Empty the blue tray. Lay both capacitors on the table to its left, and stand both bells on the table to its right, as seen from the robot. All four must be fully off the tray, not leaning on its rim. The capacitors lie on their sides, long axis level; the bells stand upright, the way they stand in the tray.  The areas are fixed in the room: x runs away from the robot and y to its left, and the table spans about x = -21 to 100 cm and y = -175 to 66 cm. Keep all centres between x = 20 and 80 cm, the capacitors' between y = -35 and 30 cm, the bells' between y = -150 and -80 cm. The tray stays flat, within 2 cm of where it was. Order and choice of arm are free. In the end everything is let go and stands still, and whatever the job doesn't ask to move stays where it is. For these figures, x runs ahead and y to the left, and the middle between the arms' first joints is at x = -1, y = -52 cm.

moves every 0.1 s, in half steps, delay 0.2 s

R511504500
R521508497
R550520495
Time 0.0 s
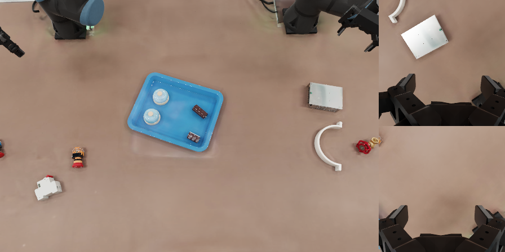C572 R364658363502600500424501565085 L624665370503600504424500565085

R576532494
R617550491
R650564487
R678578486
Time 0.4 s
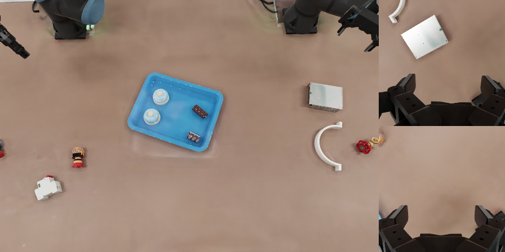C572 R369660362502600500424502565085 L624665370503600504424500565085

R698588486
R708598485
R715604486501500502500
R715610486
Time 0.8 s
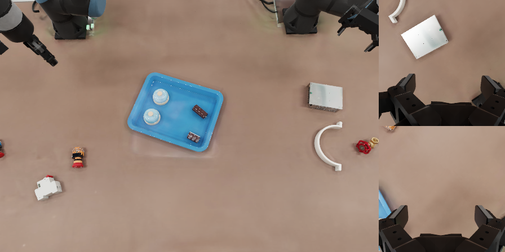C572 R392669360502600500424502565085 L624665370503600504424500565085

R716614488
R712620488
R710624489
R705630489
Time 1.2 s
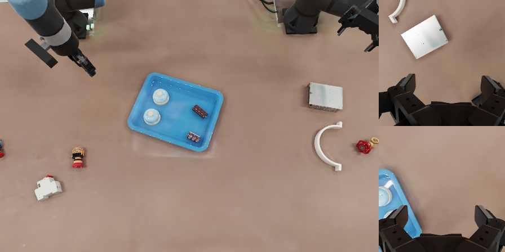C572 R414680357502600500424501565085 L624665370503600504424500565085

R703634488
R697642488499500503500
R689648487
R669644490
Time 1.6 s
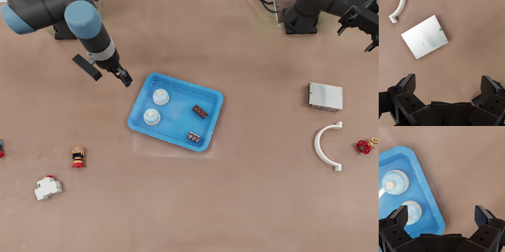C572 R439695355501600500424501565085 L624665370503600504424500565085

R650636492
R616612494
R586588496
R556560499
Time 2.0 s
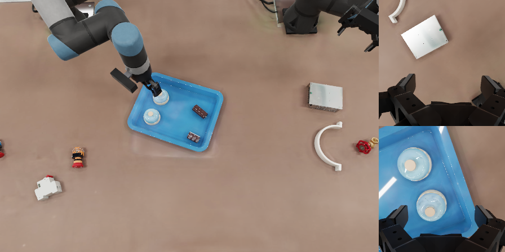C572 R459711354501600500424501565085 L624665370503600504424500565085

R533536500
R518522501
R507512501
R503506501
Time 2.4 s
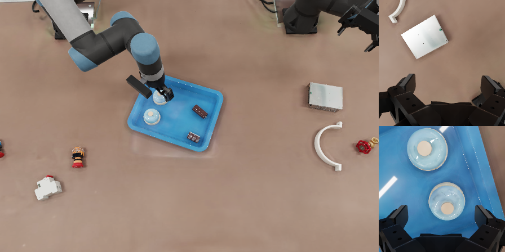C572 R468720353500600499424501565085 L624665370503600504424500565085

R501504502
hold
hold
hold
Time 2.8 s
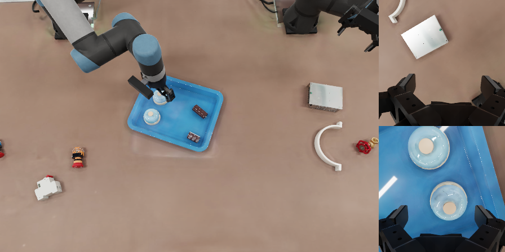C572 R468720353500600500424500565085 L624665370503600504424500565085

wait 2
R496514506 L493502499500502500463
R492528512 L485504496500506500463
R490550516 L465510491500512500463
R487568519 L445518485500520500490
R490574516 L416528479500528500476
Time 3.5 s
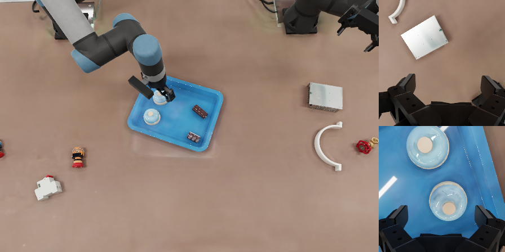C572 R468722354500600499424501565085 L623665369503600504425500566072

R492574512 L393536472501536502490
R495562509 L366546466501544502500
R496550506 L345552462501550502500
R498534505 L330558458501558502500
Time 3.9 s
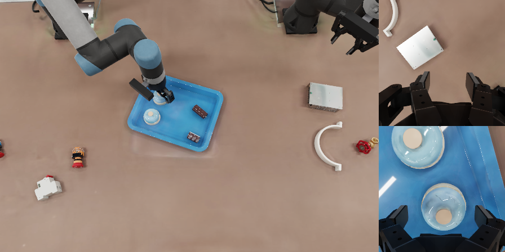C572 R467731355500600499424501565085 L613668366503600503433500575048

R497522503 L321564458501564502500
R497508503501500502460 L316566458501568502500
R497498503501500502460 L316568456501572502500
R497492503501500502460 L313570455499576503500
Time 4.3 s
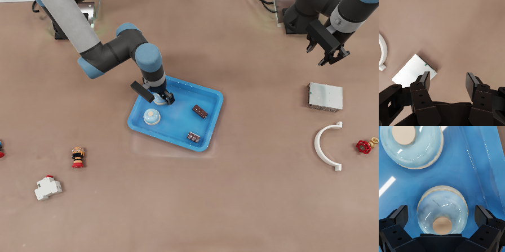C572 R467734356500600499424501565085 L593674361503600503453499588048

R499488503 L315572454499578503500
R500478500500500500460 L315574454499580503500
R500468500500500500460 L315576454499580503500
R493442499500500500460 L317580455499580503500
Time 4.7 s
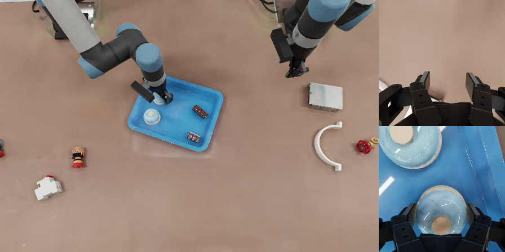C572 R467734356499600500424500565063 L574682356502600502479499598048

R488418499500500500460 L317582455499578503500
R441412496 L320586456499576503500
R396412494 L322590455499574503500
R345430491 L325594456499570503500
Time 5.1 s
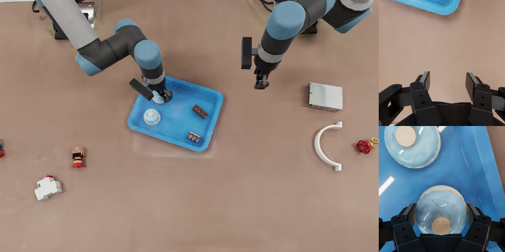C572 R466729356499600500424499565063 L552691350502600501511499599048

R310450491 L326598455501568502500
R287474491 L332602459501562502500
R277492491 L338606461501556502500
R293514494 L357598466501548502500
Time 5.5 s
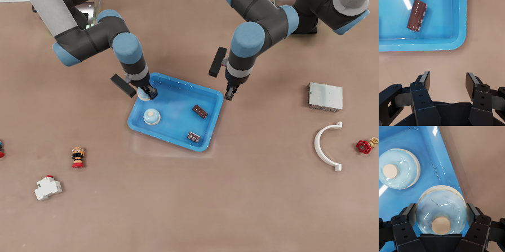C572 R450720355499600500424500565063 L532702345501600500540499592048

R313530494 L375592471501542502500
R361540499 L404572477500532500500
R403544500 L429556484500524500500
R443534499 L454538490500516500500
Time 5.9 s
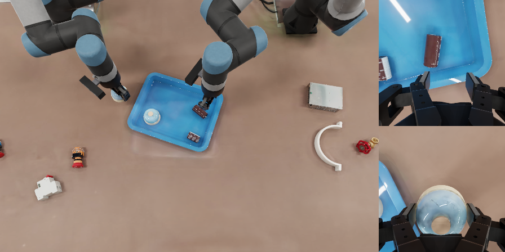C572 R426721354499600500424499565063 L514713340500600500558499581048

R470522501 L472524495500510500500
R483514501 L484514498
R492508501 L491508500
R495504502 L494504501
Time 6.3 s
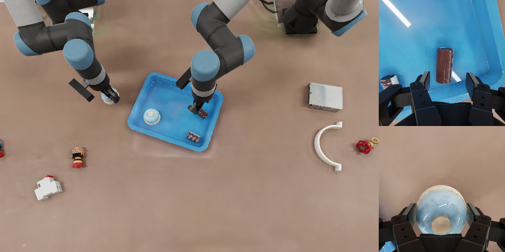C572 R417725353499600500424500565063 L508719339500600500565499576048

R496502502 L496502502
hold
hold
hold
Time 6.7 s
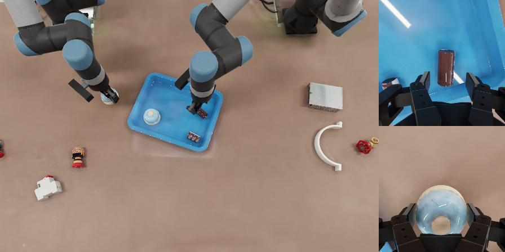C572 R416726353499600500424500565063 L507719339500600500565499576048

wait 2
R500510500 L499512498
R502522499 L497526499500502500500
R500534500 L496546500500504500500
R500542500 L496564500500506500500
R500544500 L498572501
R500542500 L498572501
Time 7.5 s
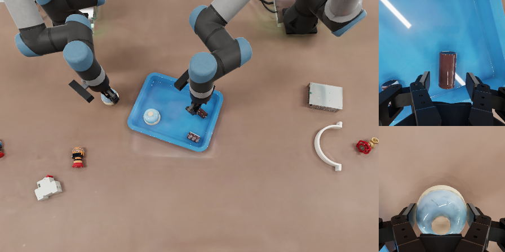C572 R416728353499600500424500565063 L506721339500600500566500575048

R500536500 L501562502
R500530500 L503550501
R500522500 L503536503
R500514500 L503524503
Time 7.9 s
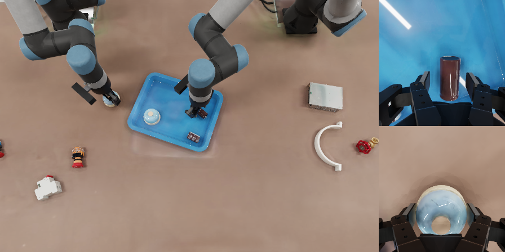C572 R416733353499600500424500565063 L506730338500600500567500574048

R500508500502500499523 L503510503500500500460
R500502500502500499523 L503502503500500500460
R501498502500500500523 L505496502500500500460
R503494501500500500523 L505490502
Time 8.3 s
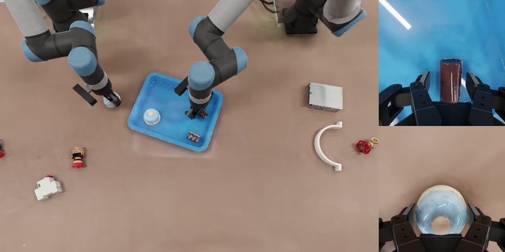C572 R416734353500600500424500565063 L506732338500600500567500574048

R502484499500500500522 L505482502500500500465
R502474499500500500508 L503474503500500500472
R504448498 L505450502500500500472
R504424498 L507428501500500500472
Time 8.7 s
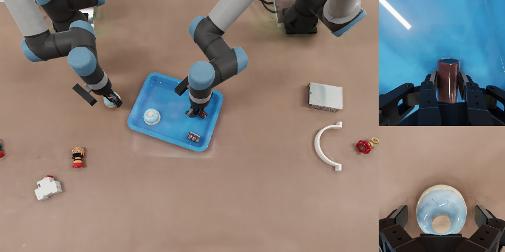C572 R416734354500600500424500565085 L506731339500600500567500574028

R538408483 L543416503
R573398467 L578408502
R620414444 L625424505
R656432428 L665444507
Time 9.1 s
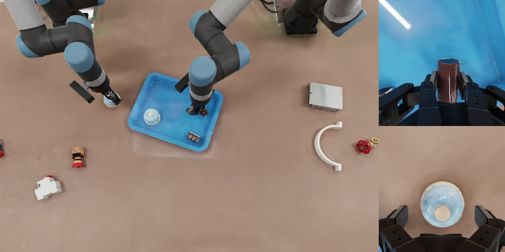C572 R418725353500600500424499565085 L508723339500600500567500574028

R681458419 L690470509
R693478413 L702488510
R683496420 L684512509
R669510428 L664530509
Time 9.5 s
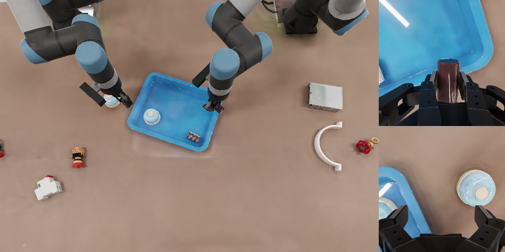C572 R433718345500600500424500565085 L524718340500600500567500574028

R631520445 L620538508
R596526461 L583542504
R562522477 L550532504
R535516486 L529520502
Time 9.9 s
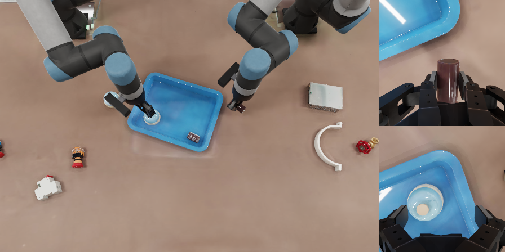C572 R453718336500600500424500565085 L543720341500600500567500574028

R519510494 L516512502
R512506497 L511506500
R506502499 L507504501
R506502499 L507504501
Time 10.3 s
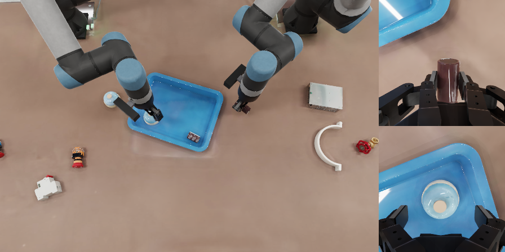C572 R458720334500600500424500565085 L548723341500600500567500574028

R504500500 L507504501
L504502500
hold
hold
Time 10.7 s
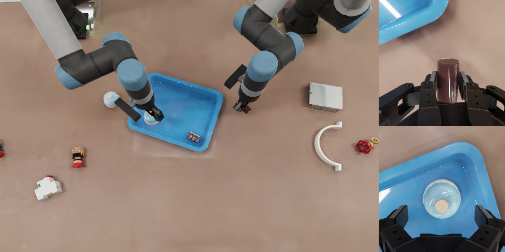C572 R459721334500600500424500565085 L548724341500600500567500574028

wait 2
R498514501 L498510501
R497528499 L498520501
R497550499 L498530501
R497568499 L498540501
R497572499 L498540501
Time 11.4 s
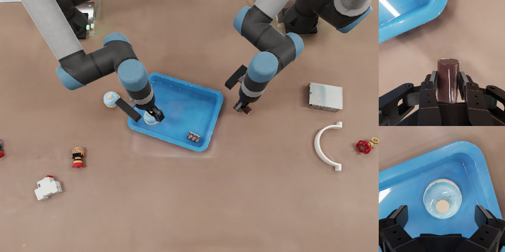C572 R459722334500600500424500565085 L549725341500600500567500574028

R497574499 L498538501
R497562499 L498532501
R498550501 L498528501
R498534501 L498520501
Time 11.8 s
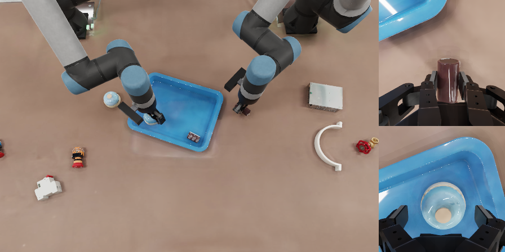C572 R459729334500600500424500565085 L549729341500600500567500574028

R496522502 L498514501
R496508502500500500460 L498508501500500500520
R496500502500500500460 L498502501500500500520
R498492501500500500460 L500496500500500500520
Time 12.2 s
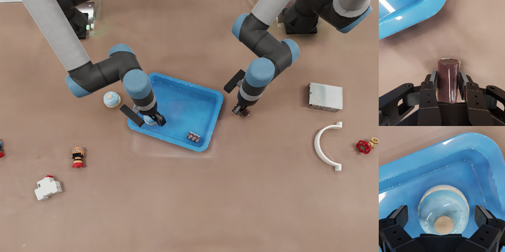C572 R459734334500600500424500565085 L548732341500600500567500574028

R498488501 L501492502500500500520
R497482499500500500460 L501484502500500500517
R497476499499500498460 L500474500
R499458498499500498460 L496450500
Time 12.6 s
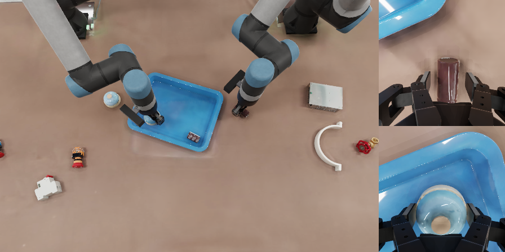C572 R459734334499600500424499565063 L549732341500600500567500574047

R499442498499500498460 L492428497
R478426495 L462410480500498500500
R456414491 L432398465500496500500
R416422483 L391410444500490500500
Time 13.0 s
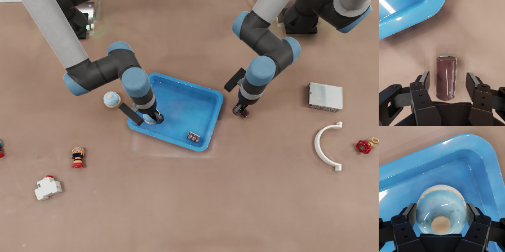C572 R459729334500600500424499565063 L548727341500600501567499574048

R380432477 L357424426498486501500
R350454473 L334446415498480501500
R330470473 L320466408498476501500
R326490473 L315482406500474500500
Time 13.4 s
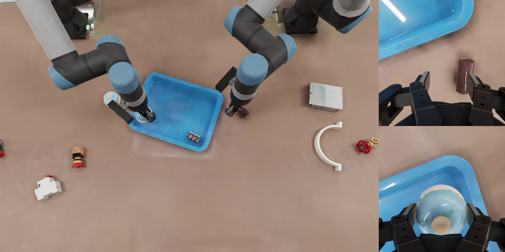C572 R451721332500600500424500565063 L538718335500600501565499576048

R328504474 L315492406500472500500
R352522479 L332502415500474500500
R375534482 L349508423500474500500
R413538487 L385514444500478500500
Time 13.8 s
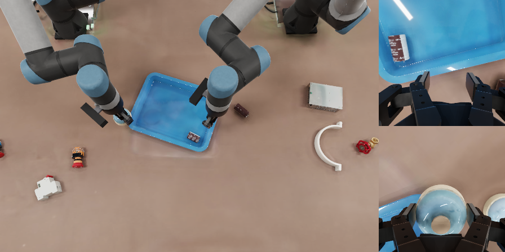C572 R431720329500600500424500565063 L517716324500600500556499583048

R441538491 L416520459500482500500
R465528496 L447514475500488500500
R481520497 L467510486500494500500
R491512500 L481504493
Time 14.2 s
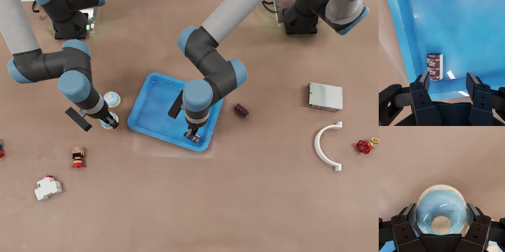C572 R418724327500600500424500565063 L501718316500600500547499588048

R494506501 L488500499
R496504502 L494496501
R496502502 L494496501
L496494502
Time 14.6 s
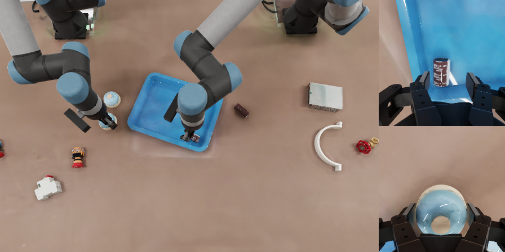C572 R417725327500600500424500565063 L499719315500600500546499589048

L498496501
hold
hold
hold
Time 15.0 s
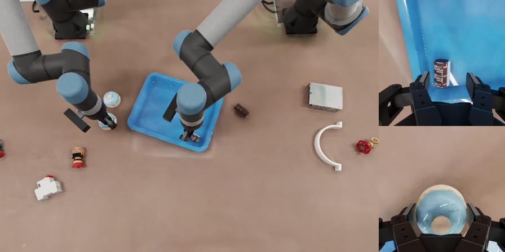C572 R417726327500600500424500565063 L499719315501600501546499589048

hold
R502510499 L499512498
R502522499 L498526496
R502534499 L498548496498502501500
R502544499 L498568496
R501546502 L501576497
R501544502 L501578497
R501538502 L502566499
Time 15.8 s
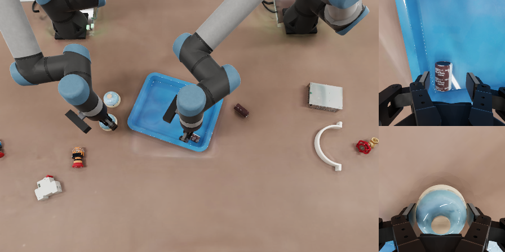C572 R417730327500600500424500565063 L498724314500600500547500588048

R501530502 L503554501
R501522502 L504540500
R501516502 L504528500
R501508502500500500523 L504514500502502499460
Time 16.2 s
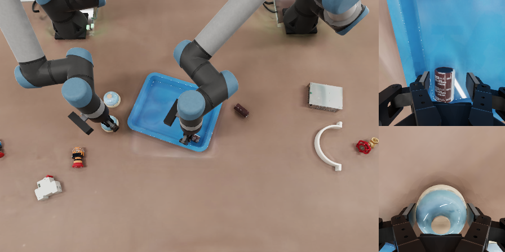C572 R417734327500600500424500565063 L498730314500600500547500588048

R501504502500500500523 L504506500502502499460
R501498502500500500523 L504498500502502499460
R500496500500500500523 L504494500
R502484499500500500522 L504484500499500498464
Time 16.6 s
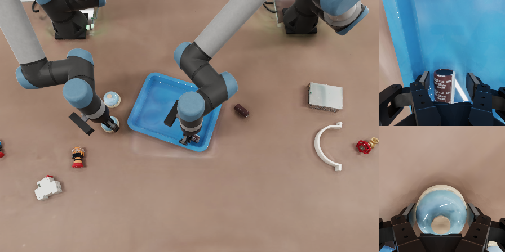C572 R417734327500600500424500565063 L498731314500600500548500588042

R502472499500500500508 L504474498500500500472
R502440499 L510444498500500500472
R502410499 L514418498500500500472
R502380499 L561410499
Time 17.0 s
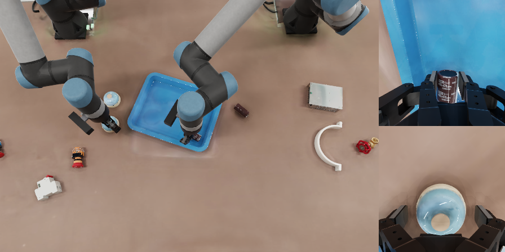C572 R417733327500600500424500565085 L498730315500600501548499588028

R502358499 L606410501
R502368499 L656430504
R502386499 L694450507
R502420499 L717474510
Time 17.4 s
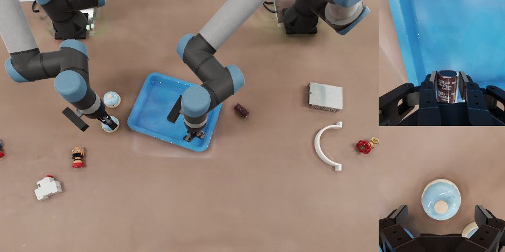C572 R417719327500600500424500565085 L506720315500600501548499588028

R502450499 L729492511
R502472499 L711512510
R501484497 L691530510
R501490497 L642540508
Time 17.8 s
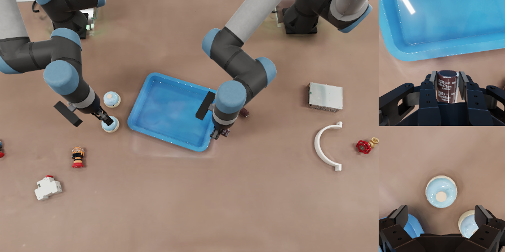C572 R417710327500600500424500565085 L531717316500600501548499588028

R501492497 L601544505
R501494497 L561534503
R502496499 L536522501
L520512500
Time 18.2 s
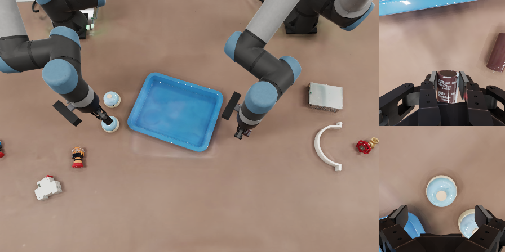C572 R417710327500600500424500565085 L546721317500600501548499588028

L513506499
L509502500
L506502499
L504500500
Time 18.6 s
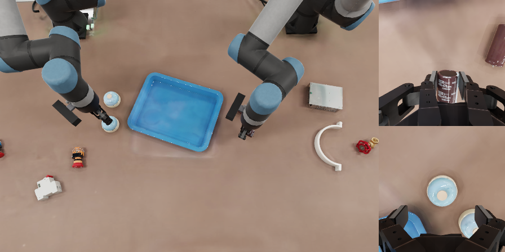C572 R417709327500600500424500565085 L549724317500600501548499588028

hold
hold
hold
hold
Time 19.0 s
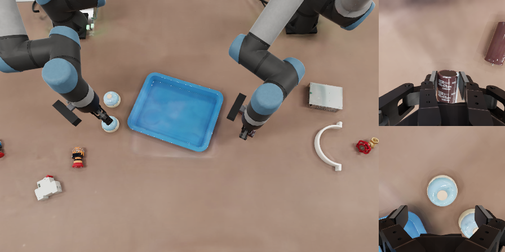C572 R417709327500600500424500565085 L549724317500600501548499588028

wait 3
L498510501
L498520501
L497532499
L498542501
L498546501
L501546502
L501540502
L501534502
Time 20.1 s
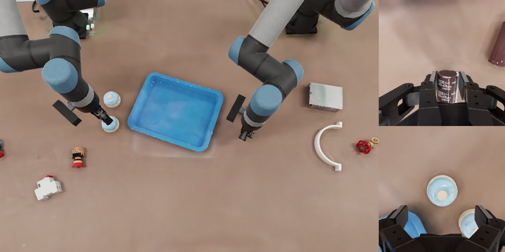C572 R417709327500600500424500565085 L549727316500600500548500588028

L502528504
L502522504
L502516504500500500520
L502510504500500500520
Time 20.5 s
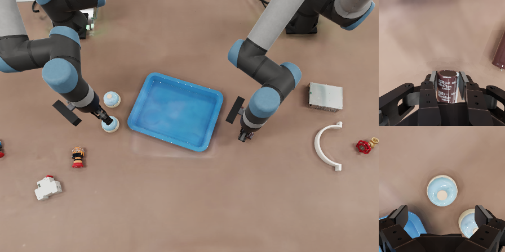C572 R417709327500600500424500565085 L549730316500600500548500588028

L501506502500500500520
L501502502502500499520
L501490502502500499516
L501478502
